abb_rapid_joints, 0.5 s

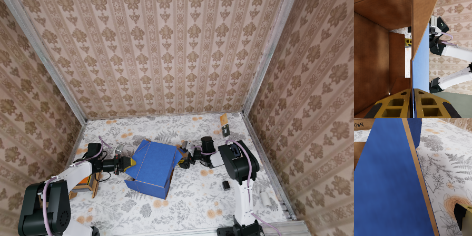R joints 13 122 52 36 -54 -30, 400 -78 44, 29 89 -34, 95 -31 0, 89. L joints 2 92 49 -24 71 -15, 305 160 153, 16 -94 -30, -10 -32 94, 3. Camera -89 -35 896, 67 -4 -74, -7 -100 -1
T_ROB_R: MoveAbsJ [12.9,122.4,52.1,35.7,-53.8,-29.8], vmax, fine, tool0;
T_ROB_R: g_MoveTo 89.4;
T_ROB_L: MoveAbsJ [1.8,92.1,49.2,-24.3,70.7,-15.3], vmax, fine, tool0;
T_ROB_L: g_MoveTo 2.7;

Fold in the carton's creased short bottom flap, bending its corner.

T_ROB_R: MoveAbsJ [13.3,119.8,46.3,38.7,-53.8,-29.7], vmax, fine, tool0;
T_ROB_R: g_MoveTo 89.9;
T_ROB_L: g_MoveTo 0.0;
